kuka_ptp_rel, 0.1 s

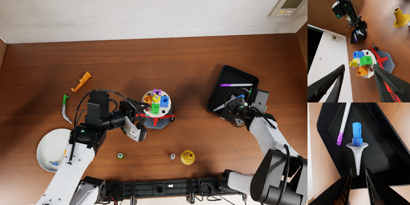R joints -19 84 40 -17 -10 49, 321 -328 67, 51 1 -86, -78 -41 -47, 32. L joints -15 64 43 -19 45 95, 261 52 220, 32 -83 -45, -55 22 -80, 63. Camera 30 31 903, 37 -2 -93, -5 -100 0

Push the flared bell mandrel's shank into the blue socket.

R: PTP_REL {A1 0.09, A2 1.91, A3 -0.29, A4 2.54, A5 -0.58, A6 0.00}
R: GRIP(32.0)
L: PTP_REL {A1 0.05, A2 -0.04, A3 -0.31, A4 0.04, A5 0.13, A6 0.03}
L: GRIP(63.5)
